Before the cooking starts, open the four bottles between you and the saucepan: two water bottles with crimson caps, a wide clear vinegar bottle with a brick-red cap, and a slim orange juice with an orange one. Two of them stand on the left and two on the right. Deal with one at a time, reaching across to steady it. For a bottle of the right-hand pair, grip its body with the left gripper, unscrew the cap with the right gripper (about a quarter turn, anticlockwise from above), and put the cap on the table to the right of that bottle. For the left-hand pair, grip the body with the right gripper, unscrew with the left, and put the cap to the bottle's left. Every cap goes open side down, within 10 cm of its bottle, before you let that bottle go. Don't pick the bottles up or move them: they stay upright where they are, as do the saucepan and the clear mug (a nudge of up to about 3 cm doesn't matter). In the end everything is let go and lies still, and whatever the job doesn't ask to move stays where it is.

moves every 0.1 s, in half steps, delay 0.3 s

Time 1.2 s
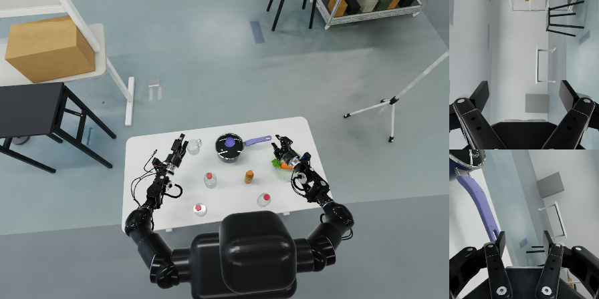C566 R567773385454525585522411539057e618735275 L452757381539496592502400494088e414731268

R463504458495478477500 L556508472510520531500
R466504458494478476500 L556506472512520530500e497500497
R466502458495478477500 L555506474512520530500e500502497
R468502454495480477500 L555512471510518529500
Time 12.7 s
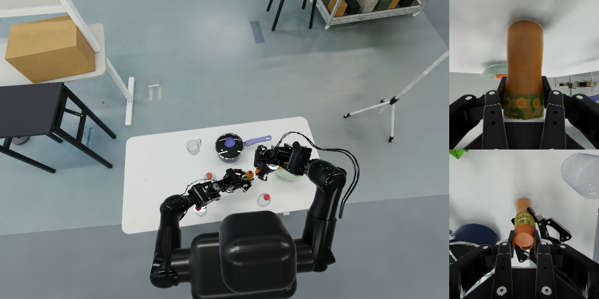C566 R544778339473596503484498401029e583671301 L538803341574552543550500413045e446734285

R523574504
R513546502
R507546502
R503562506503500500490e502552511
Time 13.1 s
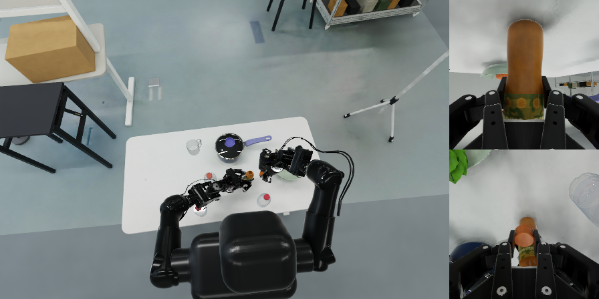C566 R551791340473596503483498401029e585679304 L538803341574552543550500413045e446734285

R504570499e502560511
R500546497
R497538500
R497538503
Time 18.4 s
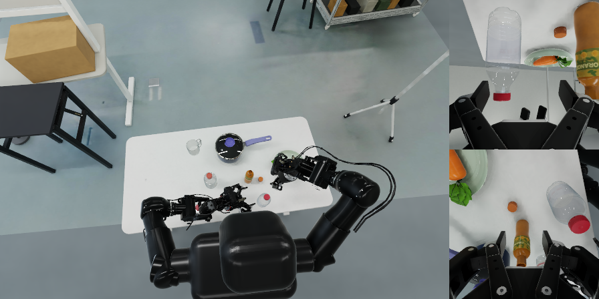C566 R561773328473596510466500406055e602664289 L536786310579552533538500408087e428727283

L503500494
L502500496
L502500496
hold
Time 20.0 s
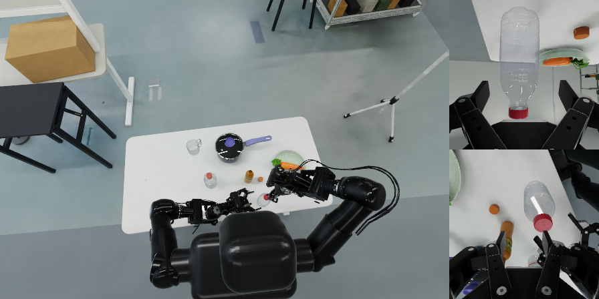C566 R556773313475596511459500409055e604661286 L546793305582547531535501406087e436734282

R496524490 L528514509
R496520490 L525510509
R496516493 L518508508
R496512496 L515506508
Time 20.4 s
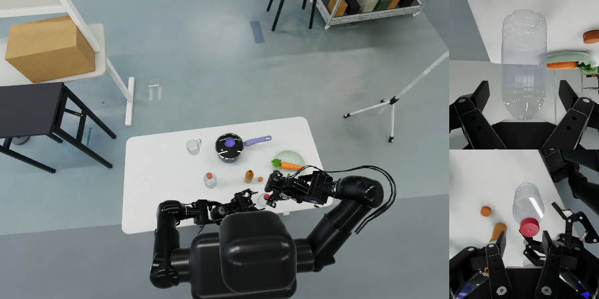C566 R554776309474596511458499409055e603662287 L551797306583547531535501406087e442737282

R496512496 L512508508
R497512497500500500500 L514506506e510514490
R497512494 L513506505e509514489
R496510496 L510508505
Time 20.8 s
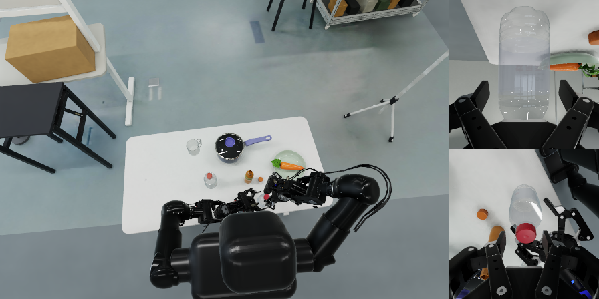C566 R554779308474596511458499409055e602664290 L555799307583547531535501406087e446739282

R496506496 L504506504
hold
hold
hold
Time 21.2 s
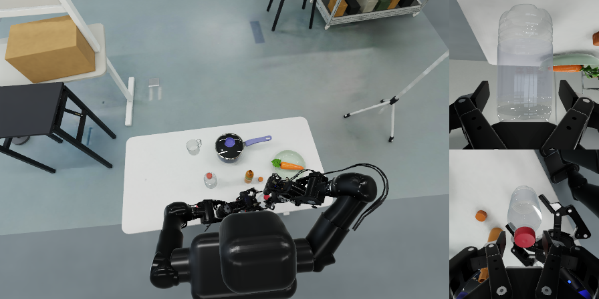C566 R554781307475596511458499409055e601665291 L557800308583547531535500406087e449741280

R497500500500500500460 L500500503500500500460
R500500500500500500460 L501498501500500500460
R500500500500500500460 L500498500500500500460
R500500500500500500470 L500500500500500500460
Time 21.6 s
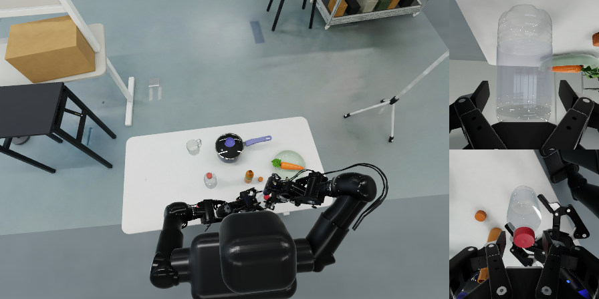C566 R553781307475596511458499409049e601666291 L557800308583547531535500406081e449741280

R500500500500500500470 L500500500500500500460
R500500500500500500470 L500500500500500500460
R500500500500492500490
R500500500500484500490
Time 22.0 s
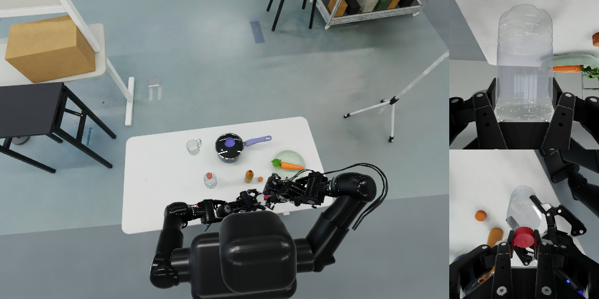C566 R553781307475596511458499409030e601666291 L557800308583547531535500406064e449741280

R500500497499474499490
R500500497499466499490
R500500497500464500490
R500500497500464500490
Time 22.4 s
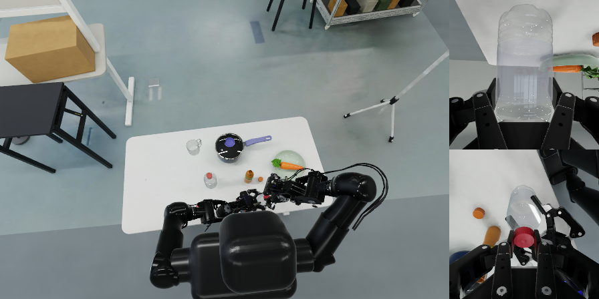C566 R553781307474596509466499406030e601666291 L557800308583547531535500406064e449741280

R500500497499464499490
R500500497499464499490
R500500497500464500490
R500500497499464501490 Le496510490
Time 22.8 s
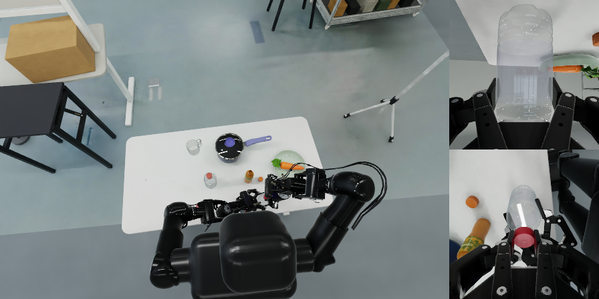C566 R553781307473596502492500400030e599665292 L557800308583547531535500406064e449741280

R500500497497466500490 Le496510490
R499500499500466500490
R500500497500464500490
R500500497500464500490
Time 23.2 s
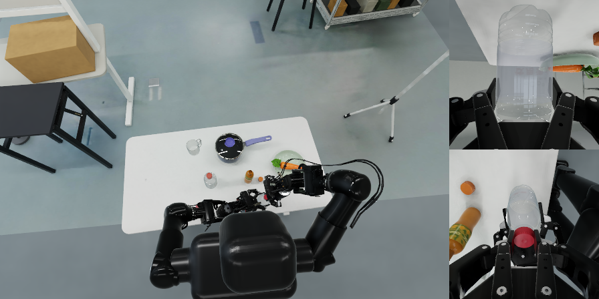C566 R553781307473596494519499402030e597665293 L558800308583547531534501406064e449741280

R500500497499464499490
R500500497499464499490
R500500497500462500490
R500500497500464500490
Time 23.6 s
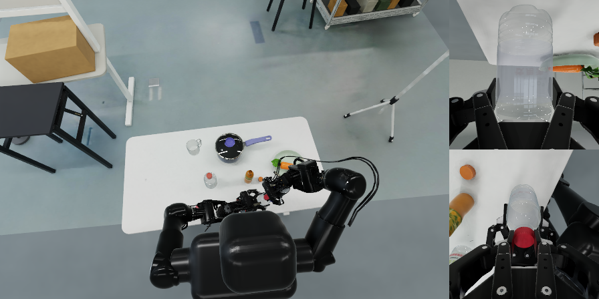C566 R553781307476596488545500411030e594665294 L558800308583547531535500406064e448742279

R500500497499464499490e453492508
R500502497499464499490e445490508
R503500497499462499490
R502500496499462499490
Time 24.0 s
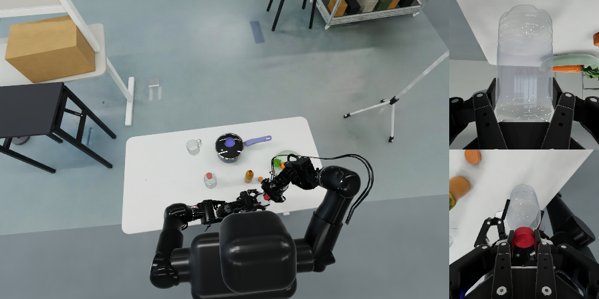C566 R553781307479596483565500424030e591666296 L558800308583547531535500406064e448742279

R502500496499464499490e456496503
R502500496499464499490e452496501 Le497508491
R503490497499478499490 Le497508491
R502482496
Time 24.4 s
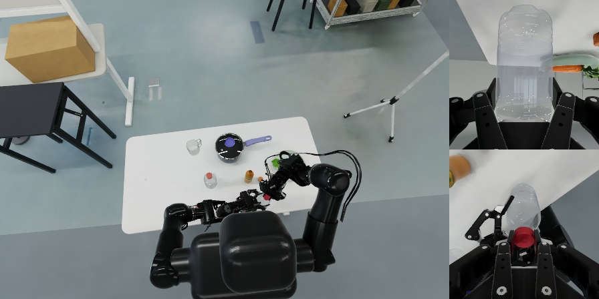C566 R553781307486596477585500447030e582665297 L557800308583547531535500406064e448742279

R502486496
R503486497e481484488
R503484497e478482488
R501484501
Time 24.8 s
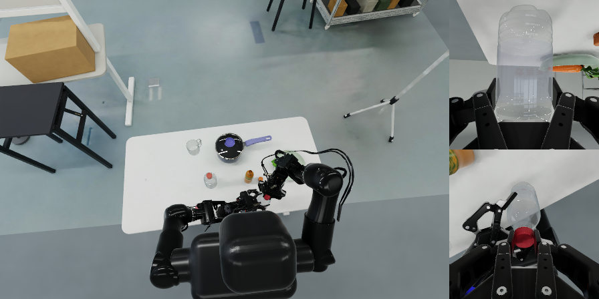C566 R553779307489596475591499458030e577663297 L558800308583547531535500406064e448743278

R499484501
R500484500
R501484501
R501490501
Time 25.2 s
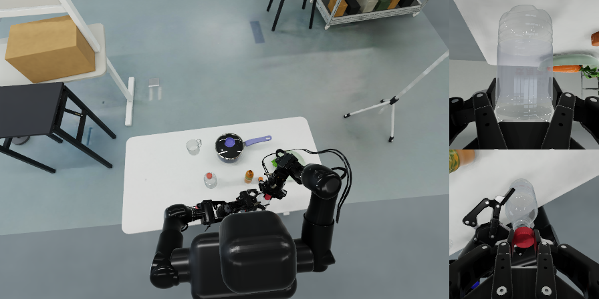C566 R553776306489596474591499458030e574660295 L557800309583547531535501406064e448743278

R500496503
hold
hold
hold
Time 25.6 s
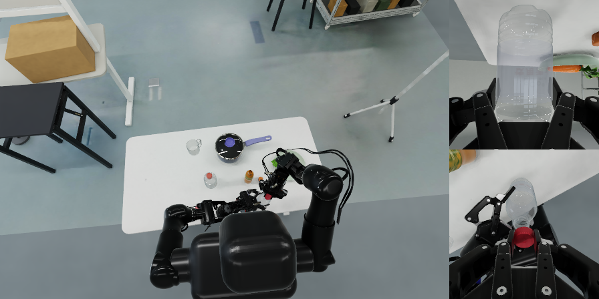C566 R554774306489596474591499458030e575659294 L557800309583547531535500406064e448743278

R518498519503514500490
R537498537504526502490
R551516540504532502490
R553534533504536502490
R532526517501522501490
R524534505499520501490
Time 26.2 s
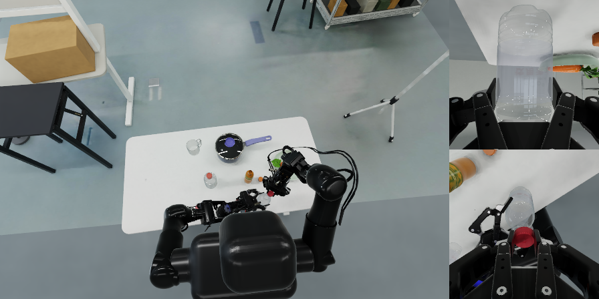C566 R558774311486596478585500448030e578660294 L557800308583547531535500406064e448743278

R527554502500526500490
R531554498499524499490
R522556491497520500490
R517566489497522500490
